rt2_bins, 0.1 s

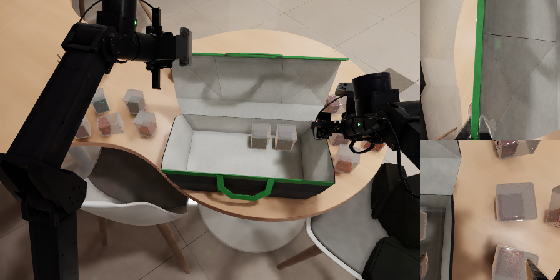R 419 -293 141, 55 -7 -83, -12 -99 1, 74. L 563 103 267, 58 -55 -59, -68 6 -73, 5. Camera 0 -1 704, 57 4 -82, 2 -100 -4

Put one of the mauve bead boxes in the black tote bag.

0 137 116 124 128 144 131 40 128 128 128 128 128 128 255
